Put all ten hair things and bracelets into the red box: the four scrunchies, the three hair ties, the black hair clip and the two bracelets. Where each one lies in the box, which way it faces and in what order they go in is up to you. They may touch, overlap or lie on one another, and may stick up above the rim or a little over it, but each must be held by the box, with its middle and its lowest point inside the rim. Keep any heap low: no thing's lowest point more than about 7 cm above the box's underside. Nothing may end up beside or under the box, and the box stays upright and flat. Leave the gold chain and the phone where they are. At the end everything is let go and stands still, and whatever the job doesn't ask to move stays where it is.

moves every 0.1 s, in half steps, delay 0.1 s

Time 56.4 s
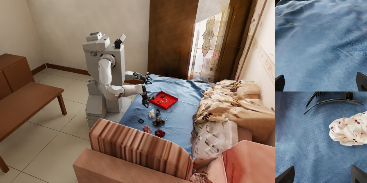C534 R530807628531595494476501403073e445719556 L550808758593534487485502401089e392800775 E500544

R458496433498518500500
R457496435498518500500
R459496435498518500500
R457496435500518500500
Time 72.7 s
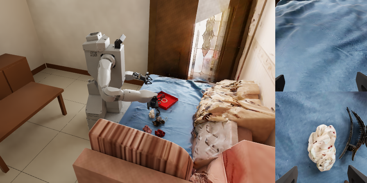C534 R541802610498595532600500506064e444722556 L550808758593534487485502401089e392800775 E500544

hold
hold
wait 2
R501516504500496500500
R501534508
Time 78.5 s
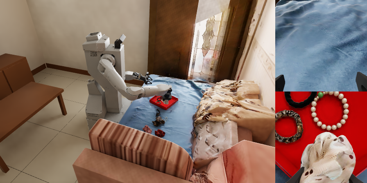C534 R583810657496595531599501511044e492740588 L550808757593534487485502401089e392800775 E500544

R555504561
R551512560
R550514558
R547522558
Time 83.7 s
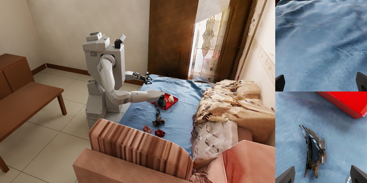C534 R561805617503595532599501488071e459736564 L550808758593534487485502401089e391800775 E500544

R487506480
R488506484e481506495
R488506484500502500500e481508496
R486510484
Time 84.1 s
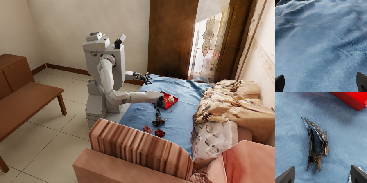C534 R560805615505595532599500487071e456736563 L550808758593534487485502401089e392800775 E500544

R486510484
R486510484
R492506487
R495502493
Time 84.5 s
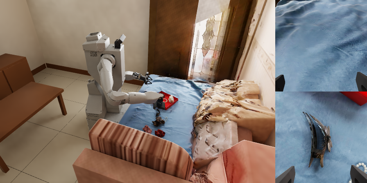C534 R558806613504595532599501487071e454736563 L550808758593534487485502401089e392800775 E500544

R497502496
R497502496
R497500496
R497502496
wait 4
R501516504500502500500
R501532510
R500548516500502500500
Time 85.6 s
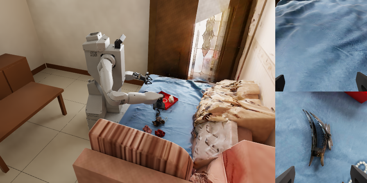C534 R558808612505595532599500486071e454737563 L550808758593534487485502401089e392800775 E500544

R499552520
R501552524500502502500
R503550522
R505544520
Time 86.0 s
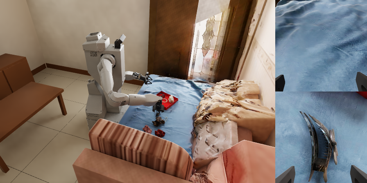C534 R557818616505595532599500485071e455740564 L550808758593534487485502401089e392800775 E500544

R504538518
R504528514
R503522510
R503514508500502500495
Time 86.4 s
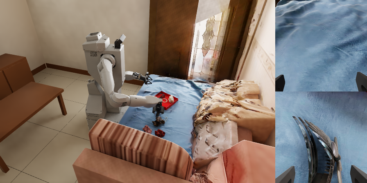C534 R558824618504595532599501485071e456743566 L550808758593534487485502401089e391800775 E500544

R503512506498502500495
R503508506500500500490
R503504504500500500490
R502500502500500500490
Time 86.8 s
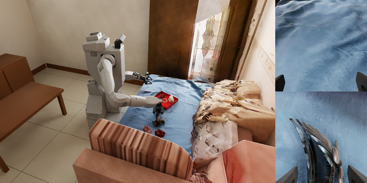C534 R558826618505595531599500484057e457744567 L550808758593534487485502401089e391800775 E500544

R502500502500500500490
R502500502500500500490
R502500502500500500490
R502500502500500500490
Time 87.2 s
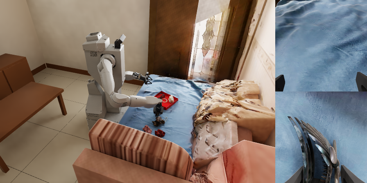C534 R558826618505595531599500484045e457744567 L550808758593534487485502401089e391800775 E500544

R502500502500500500495
R502486502500500500495
R502474502500500500495
R502460502500500498505
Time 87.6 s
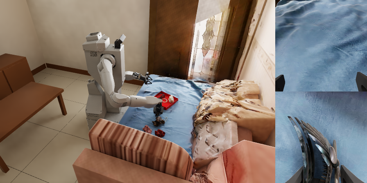C534 R558826618504595531599501484045e457744567 L550808758593534487485502401089e391800775 E500544

R501454504
R507450509e499494496
R514452510e504498501
R508474511
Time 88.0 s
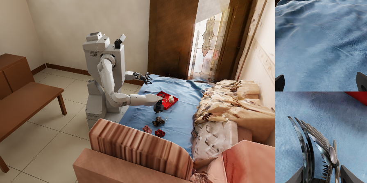C534 R560816620506595531599499484045e457743566 L550808758593534487485502401089e392800775 E500544

R499492506
R494504501
hold
hold
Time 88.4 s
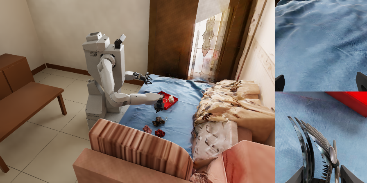C534 R560815621506595531599499484045e457743566 L550808758593534487485502401089e392800775 E500544

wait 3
R501488508500502500500
R507478519
R516478540500510500500
R526484557500518500500
R532486574502520498500
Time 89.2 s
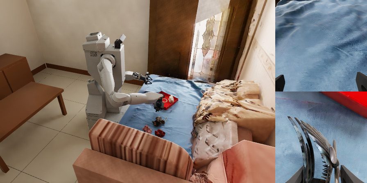C534 R560814625506595529597502476045e459744568 L550808758593534487485502401089e392800775 E500544

R531490577504520497500
R528494575502522500500
R528496571502524500500
R524502573502526500500
